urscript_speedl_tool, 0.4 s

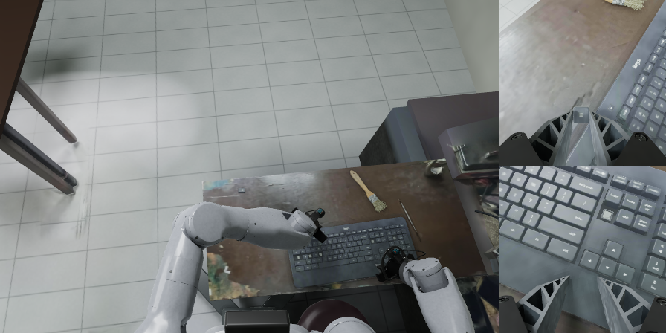R 476 1223 173, -17 94 31, 88 0 47, 29. L 242 1189 305, 38 86 33, 68 -3 -73, 16. Camera 1251, 1 91 40, 100 -1 0

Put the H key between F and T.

speedl(in_tool([0.000, 0.000, 0.000, 0.00, 0.00, 0.00]), a=5) # right
rq_move(157) # right
speedl(in_tool([-0.108, 0.197, -0.032, -0.57, -0.20, 1.18]), a=5) # left
rq_move(218) # left
